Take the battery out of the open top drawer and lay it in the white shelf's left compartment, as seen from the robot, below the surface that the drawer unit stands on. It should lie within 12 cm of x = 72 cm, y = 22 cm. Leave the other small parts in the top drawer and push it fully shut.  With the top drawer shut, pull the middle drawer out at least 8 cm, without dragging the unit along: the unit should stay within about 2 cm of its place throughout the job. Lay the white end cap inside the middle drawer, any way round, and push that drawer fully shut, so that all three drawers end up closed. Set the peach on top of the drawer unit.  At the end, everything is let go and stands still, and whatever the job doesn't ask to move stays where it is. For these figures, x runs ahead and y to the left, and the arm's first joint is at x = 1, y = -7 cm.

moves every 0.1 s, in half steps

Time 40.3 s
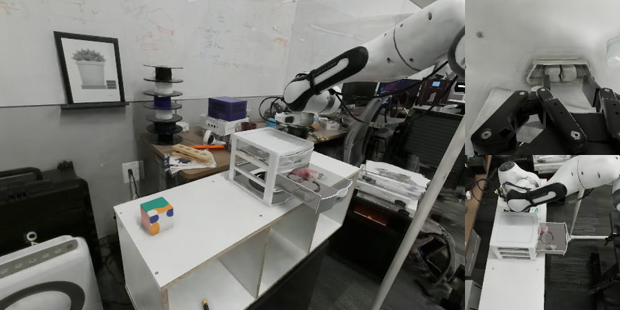C523 R565596444494599490582499443046e611488346

R498520510
R498520510
R498520508
R500520504
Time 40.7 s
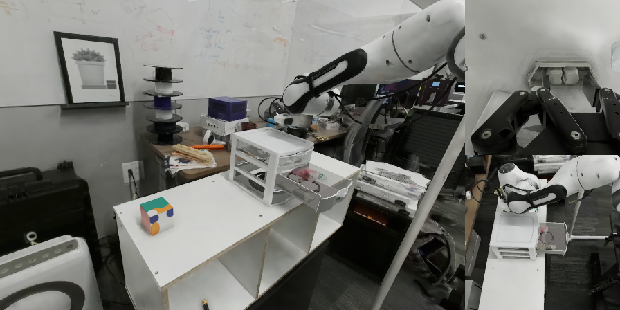C523 R564598445495600493583500444046e611489346

R501510503
R501508503
R502508501
R502508501
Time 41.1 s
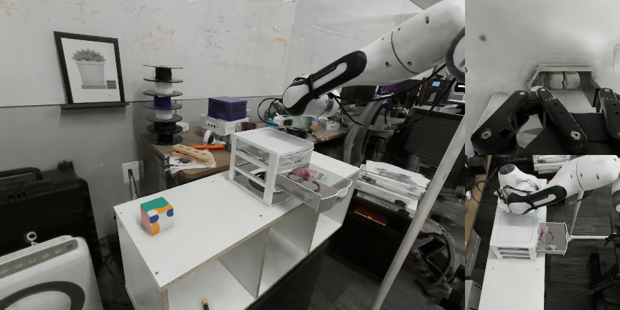C523 R564599445496600493583500445046e611489347

hold
R502492501
R502492501
R502492501
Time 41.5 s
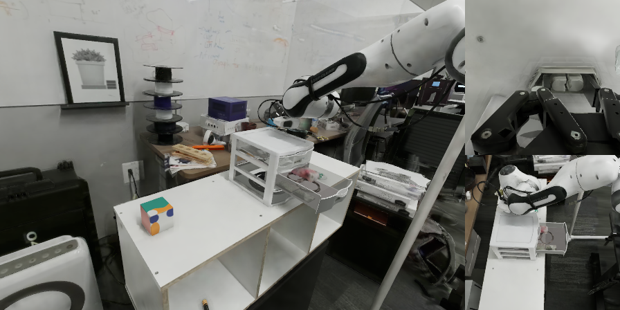C523 R564600445495600493583500444045e611490347

R502492501
R502492501
R502492501
R502494501
R500494500
R499494497
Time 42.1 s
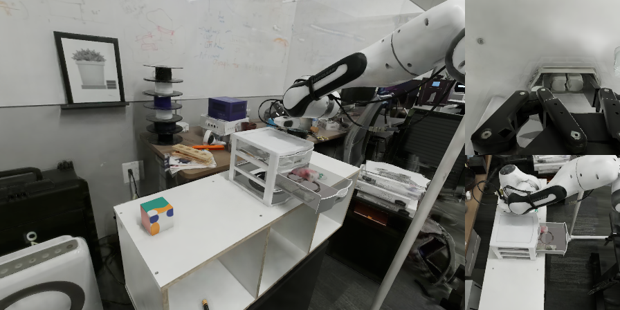C523 R565600446495600493583500444046e611490347

R499494497
R499494497
R499494497498500499460
R499494497498500499460
R500496496498500499460
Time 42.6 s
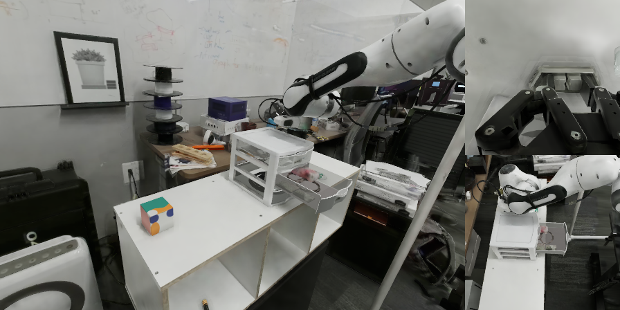C523 R564599446495600493583501444036e611490347

R500498496498500499464
R500500496498500499464
R500500496498500499464
R501468503
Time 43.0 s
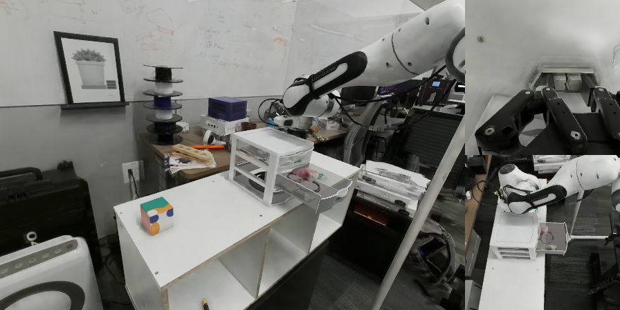C523 R564599445495600493583500444036e611490347

R501438507
R508402512
R513378515
R538376500500514500490
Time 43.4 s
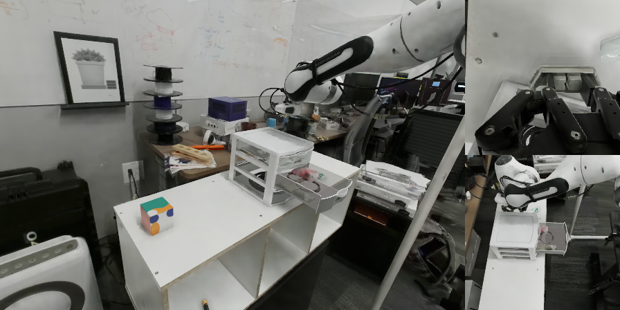C523 R565586447495600493583500444036e613484346

R557384482500526500490
R572416458500540500490
R580446436498548499490
R577470423497552501490
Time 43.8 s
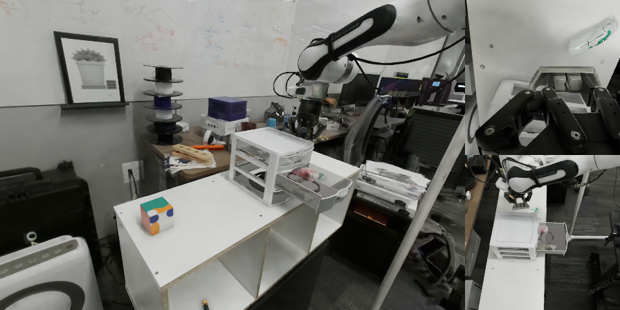C523 R574571445496600493572498430036e616471341

R572484421501554503490
R570490420503556503490
R567490421505558504490
R566486420505558504490
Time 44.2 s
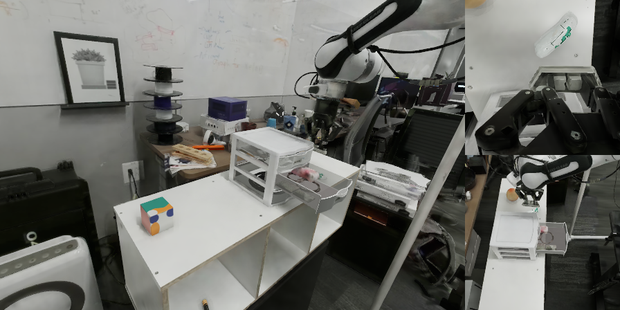C523 R582570437495600493554497416036e620460335

R561484420505558504490
R554482421507558503490
R548482425507558503490
R537484425507558503490
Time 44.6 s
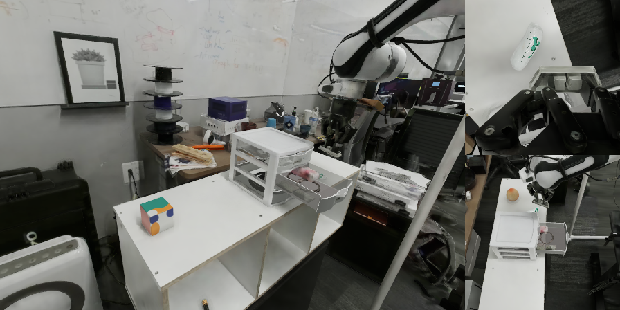C523 R592567426494600495525497403036e624449325

R528484425506558505490
R517486426506560505490
R509486427506560505490
R498486428509560504490
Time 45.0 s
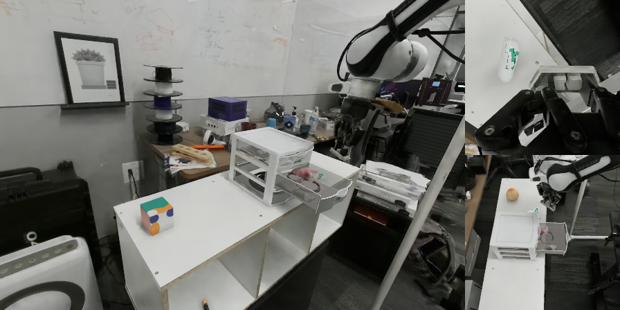C523 R594565417494600496501496400036e626443318

R489488429509558504490
R478488428507558503490
R469490428508556502490
R457492432508556502490
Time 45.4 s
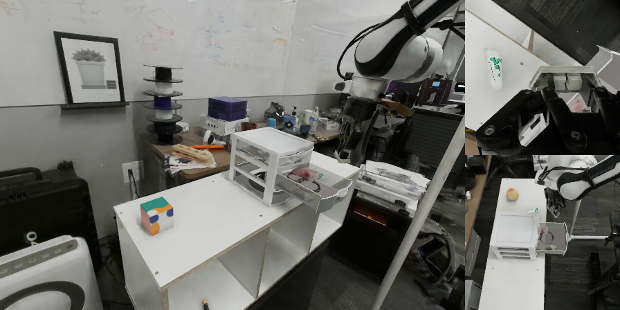C523 R589564405493600499470497405036e628438310

R448492432508556502490
R462494454508542502490
R460496457508540502490
R455496459508542502490
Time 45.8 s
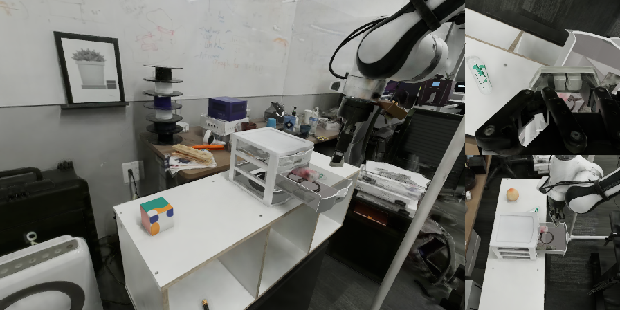C523 R581563396494600501449498414036e629436304

R464498468508536502490
R451498462508538502490
R445496457508542502490
R452496465507536503490
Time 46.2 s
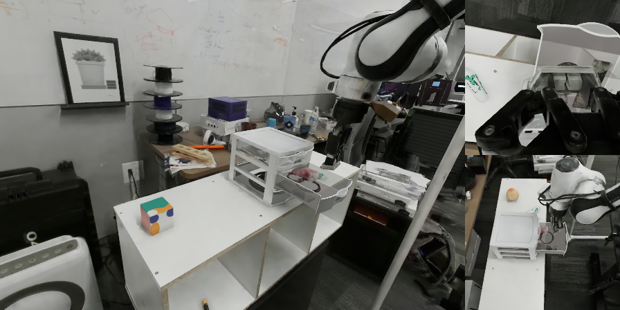C523 R575563391495600502436499423036e628435302

R447510462507536503490
R445526461507540503490
R456528471507534503490
R471546487507522503490
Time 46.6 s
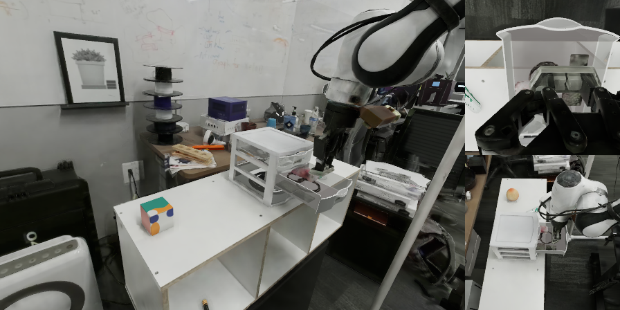C523 R565565383496600504422499437036e626435300

R485558504507512503490
R497566516505508503490
R498566519505506503490
R496556518505506504490
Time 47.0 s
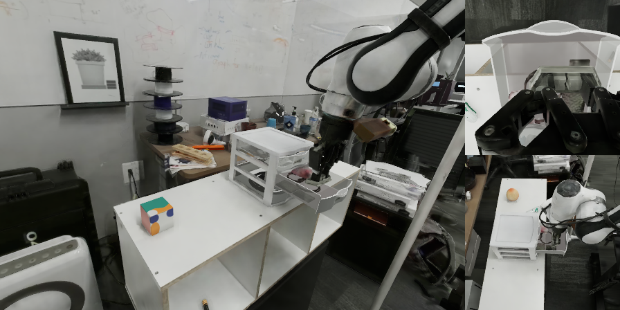C523 R565572382497600505421500439036e623437302

R494546517505506504490
R494536517505504504490
R496530518505504504490
R496528518504504506490
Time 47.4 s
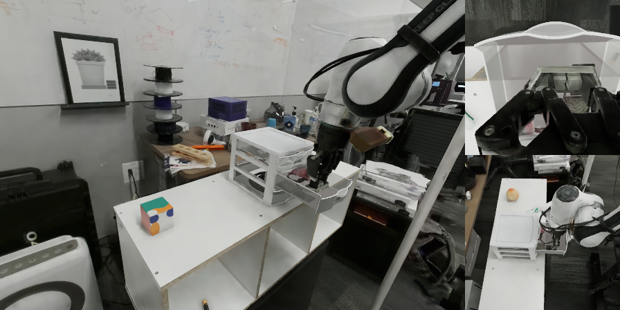C523 R565577382497600505420501440036e620438304

R498528519504504506490
R498530519504502506490
R500526520505502504490
R499520517505500504490
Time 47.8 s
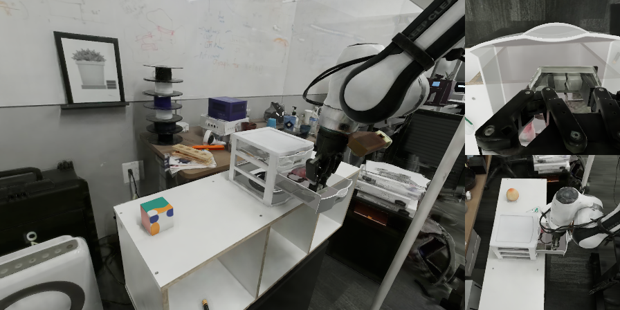C523 R565579382497600505419501441036e619439305

R499514517505500504490
R496510518505500504490
R496508518504500506490
R496508518504500506490
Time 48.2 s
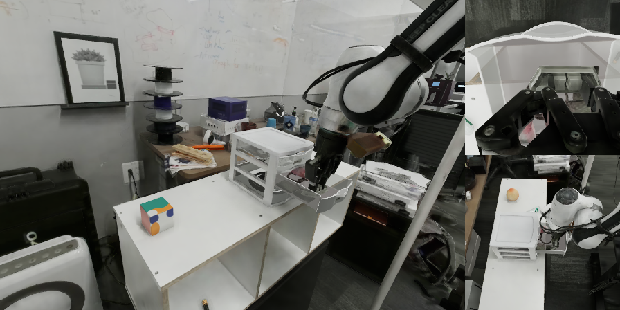C523 R565580383496600506419500441036e618440306

R500508515
R501508512
R499504506
hold
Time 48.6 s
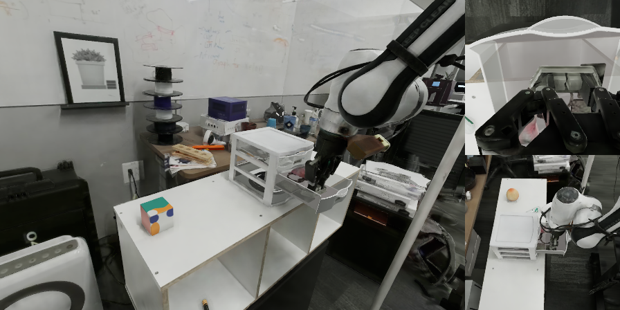C523 R565581385495600507419500441036e618440307

hold
R498496499
hold
hold
hold
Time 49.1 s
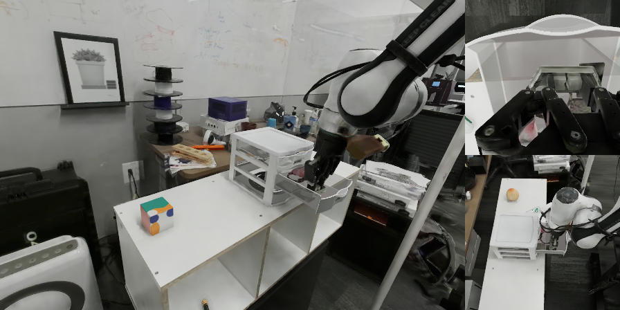C523 R565581385495600507419500441036e617440307

R500498500500500500514
R501498498500500500508
R501498498500500500508
hold
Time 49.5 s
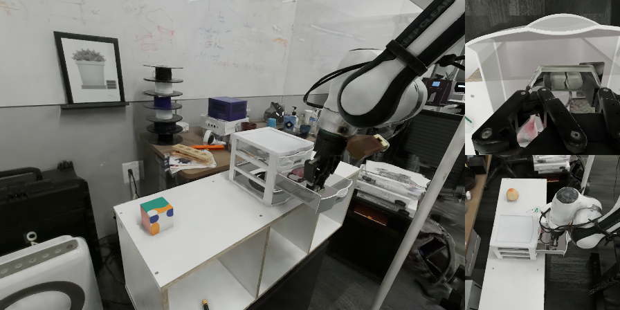C523 R564581385495600507419500441044e618440307

R500470500
R500440500
R503414499
R508396493
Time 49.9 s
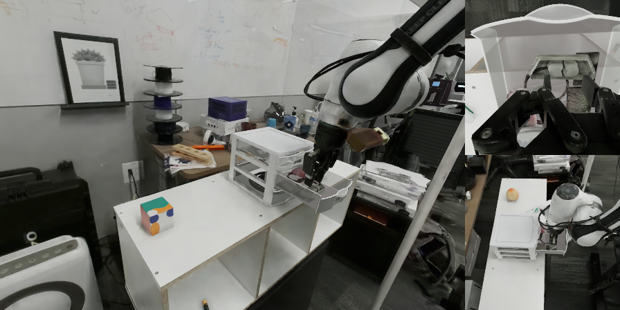C523 R563575386493599508420499440044e620439305

R533412467503500497527
R553436443505500498527
R565464426507502499523
R573490408506502501513
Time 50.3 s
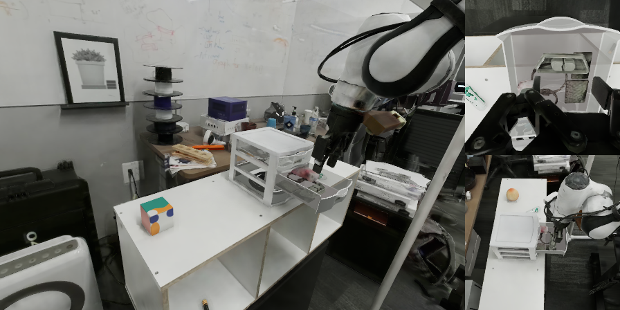C523 R568565383493599510421500439069e629434298

R574502406509502504500
R576510403513500506500
R558508421511500505500
R554522426510500507500
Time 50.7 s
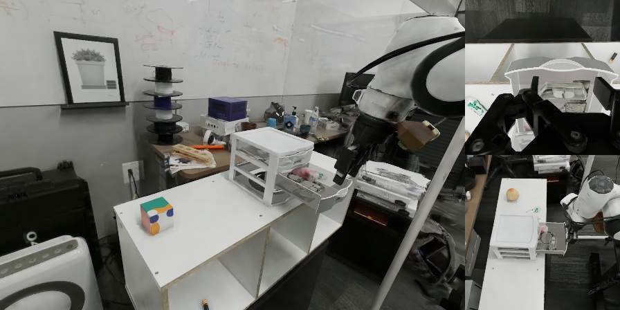C523 R577567372491599515421502438070e638431292

R551536433512500508500
R544536448510502507500
R530556463510502507500
R514568480510502507500
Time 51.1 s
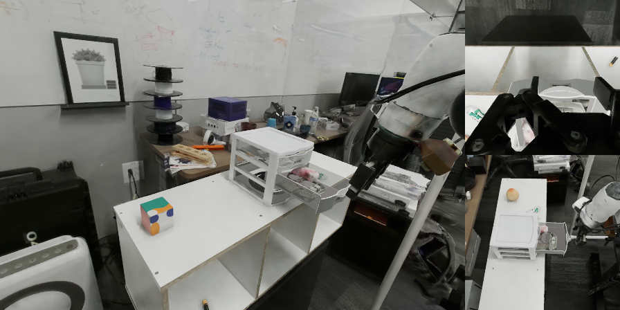C523 R582573366488597520422503438070e640430291

R490562508512502508500
R472556531512502508500
R457542551513502510500
R447528566515502511500
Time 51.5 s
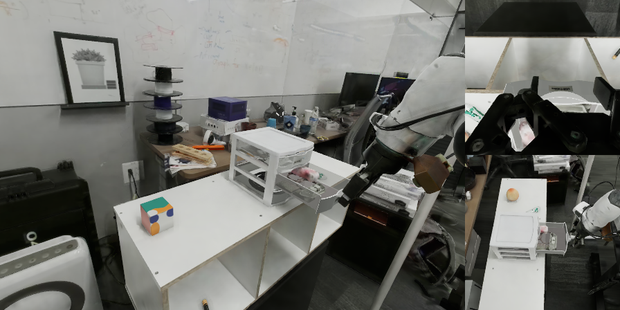C523 R580578368483595526422503438070e634432297

R444520573515502511500
R441518574515500511500
R438516573515500511500
R438516573515500511500
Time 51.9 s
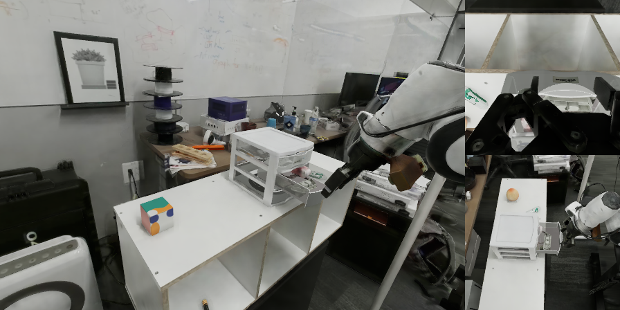C523 R572579380477591534422503438070e626436304

R436516572515500511500
R436516572515502511500
R438516568513502510500
R444516560513502510500
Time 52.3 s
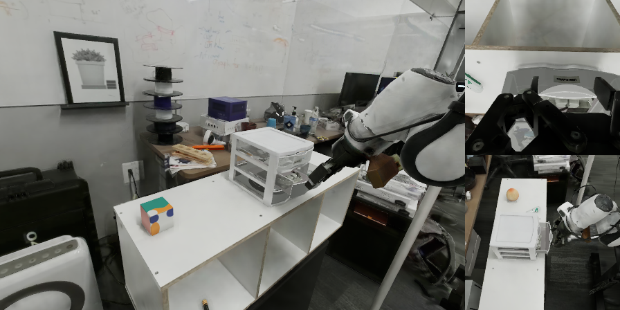C523 R564579390472587540422504437070e619441309

R450514552511502510500
R463514533507502508500
R470512528506502505500
R472510522505502504500
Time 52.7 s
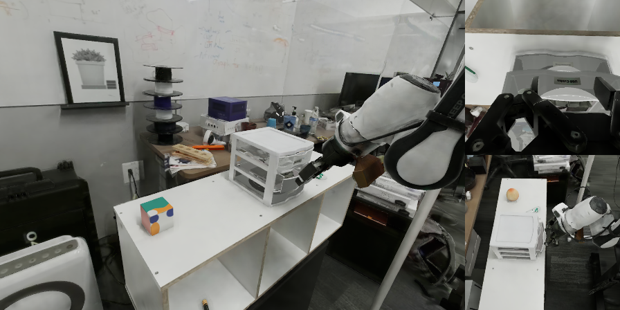C523 R560580396470585544422504437070e615445312

R473508521505502504500
R473508521504502506500
R476508520504502506500
R476508518504502506500
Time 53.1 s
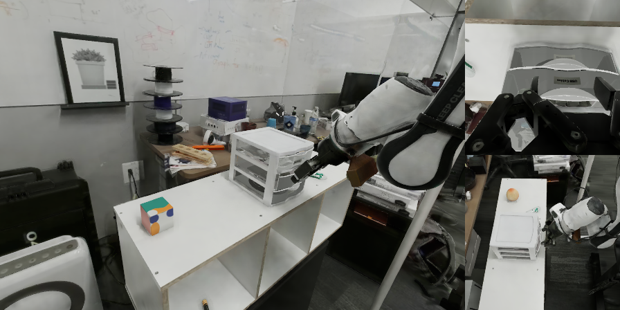C523 R558580398468583545422504437070e613446314

R476508518504502506500
R480508515
R484508510
R487508505
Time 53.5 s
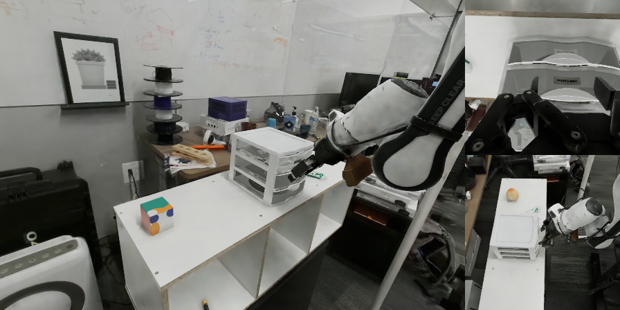C523 R556580400467582547422504437070e612448315

R490508502
R491508500
R491508500
R491506500
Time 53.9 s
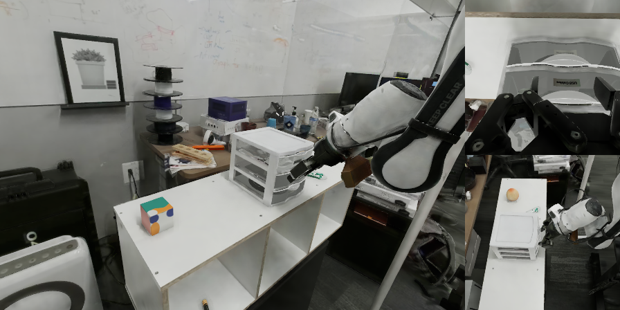C523 R556581400467582547422503438070e611448315

R493502501
R495498502
R497496503
R498496504
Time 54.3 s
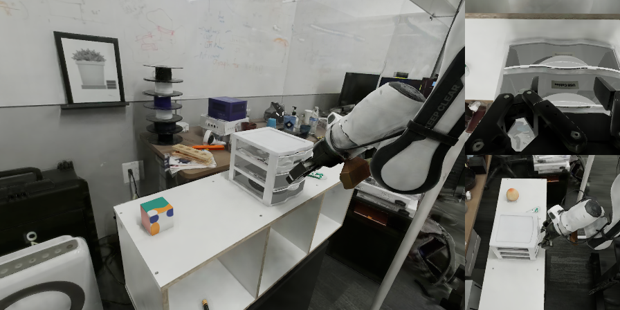C523 R555581400467582547421503438070e610449315

R499496502
R499496502
R499496502
R499496502
R499496502
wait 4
R520496476495500496500
R538492451489500490500
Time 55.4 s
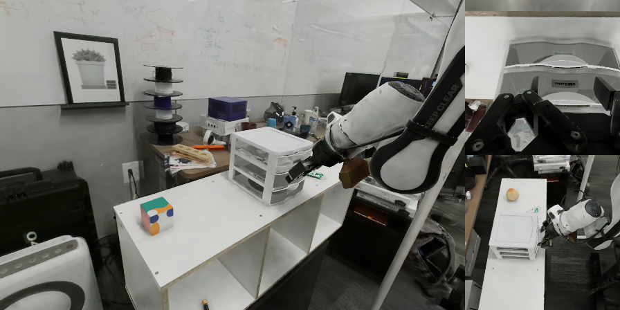C523 R555581400467582547421503438070e610449315

R542490447489500490500
R563488426482502487500
R579486411479502484500
R574490415481502484500
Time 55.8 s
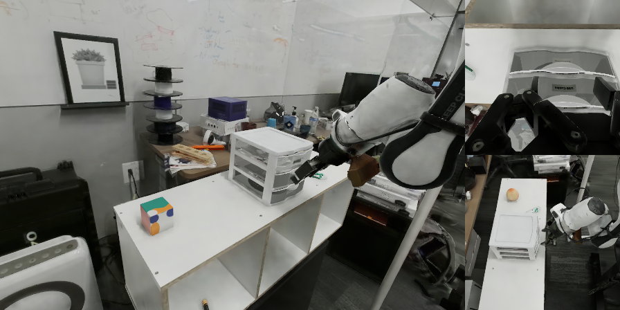C523 R559579396470585544421503439070e614445312

R589484442482510487518
R599482471481518489518
R606484490480520491515
R608482506482524492505
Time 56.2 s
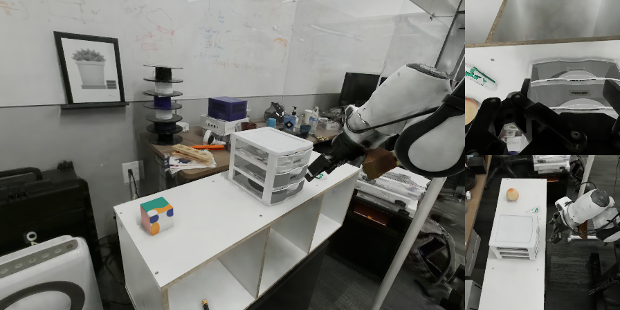C523 R570577396476588541416502445088e622440310

R605480516484526492500
R599482519485526493500
R570488506486518496500
R563490511486520496500
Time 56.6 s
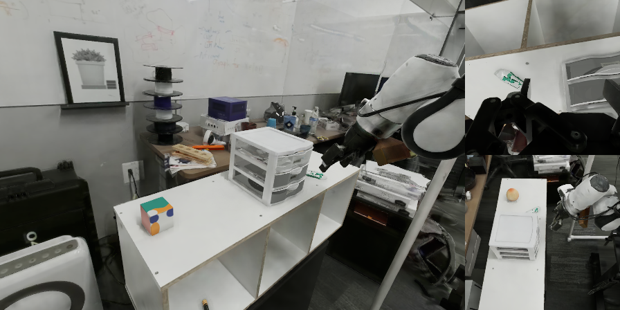C523 R582573403481590540410501456088e630438310

R566490519486522496500
R573488532485522495500
R559492521487516494500
R553492529487514494500
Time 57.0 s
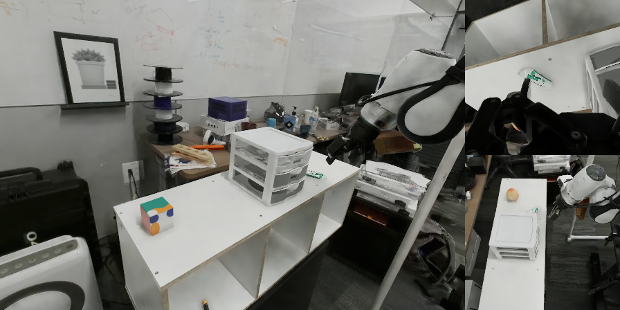C523 R591571410486591540406500467088e633438311

R549494536487512494500
R549496547485514495500
R539502535486508496500
R530508545486506496500
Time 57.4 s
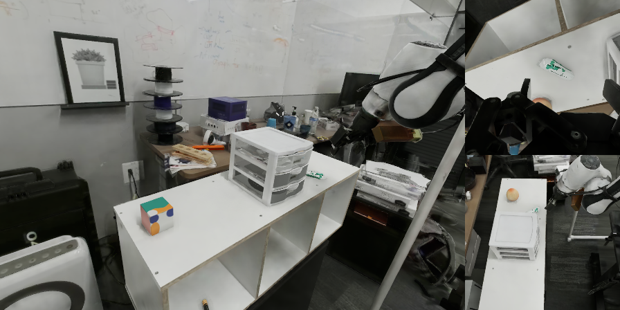C523 R597567419489591539403500475088e635438313

R520516551486504496500
R516518565486504496500
R510520549488502497500
R503522554488498497500
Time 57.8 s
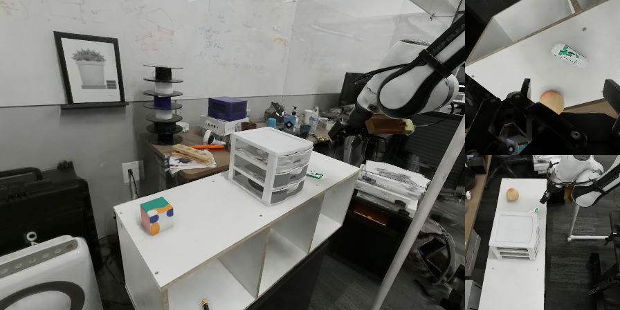C523 R600566430492592538402500479088e634441318

R496524560488496497500
R493522572487496499500
R493522554487496499500
R487524558489494499500
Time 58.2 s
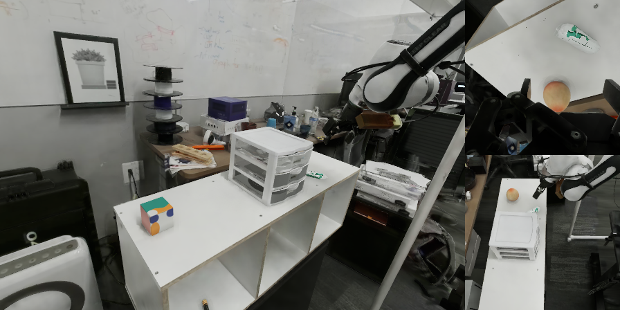C523 R600566441493592538402501479088e633445324

R480526561489492499500
R475526572489490499500
R479526554489492499500
R477526560488492501500
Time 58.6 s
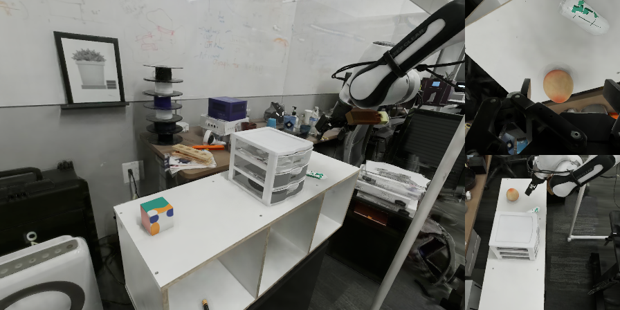C523 R597566452493592538403502477088e632451331

R475528563488490501500
R473526569488490501500
R478524558488490501500
R478526552490492502500
